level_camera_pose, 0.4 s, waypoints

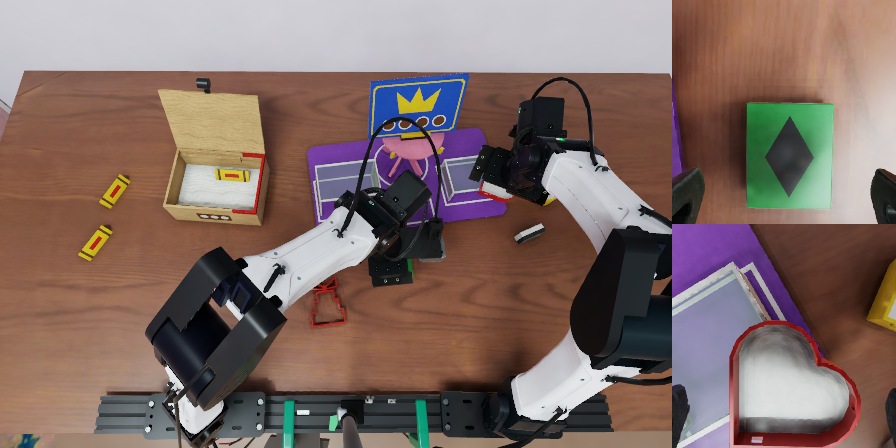R 338 709 361, 14 93 34, 92 1 -39, 94. L 121 719 202, 36 93 1, 3 0 -100, 79. Camera 793, 1 94 35, 100 -1 0
R585677340514593534592501461094 L530680300536593501503500400079

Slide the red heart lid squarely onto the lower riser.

R584683340512594531592500462095 L530680300536593502503500400080
